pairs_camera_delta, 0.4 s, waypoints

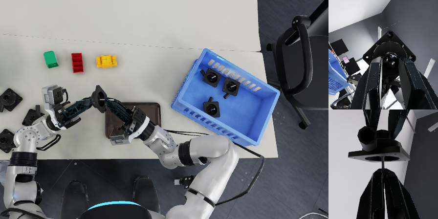R -134 -18 661, -72 -63 -30, -17 58 -80, 2. L -185 -21 669, 84 -44 -32, -20 28 -94, 17. Camera 860, 18 -21 -96

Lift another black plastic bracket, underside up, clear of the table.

R: position x=+0 y=+0 z=+1 rotation rx=+0.1 ry=+0.0 rz=+0.1 grip=+13 | L: position x=+1 y=+1 z=+1 rotation rx=-0.3 ry=-0.2 rz=+0.3 grip=-17
